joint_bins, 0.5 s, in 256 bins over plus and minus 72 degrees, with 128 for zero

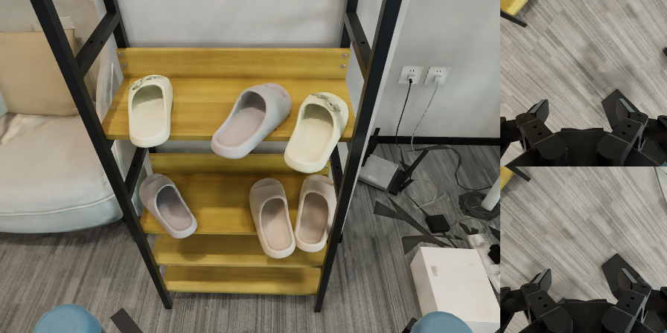R joints -204 -116 117 -90 -90 19, 330 -251 598, -2 1 -100, -68 -74 1, 85. L joints -205 -117 117 -90 -90 17, 330 246 609, 1 0 -100, -67 -74 -1, 85. Camera 151 -9 1401, 69 3 -72, 4 -100 -1

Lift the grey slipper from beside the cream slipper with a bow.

128 125 128 123 131 113 255 127 129 126 123 129 116 255
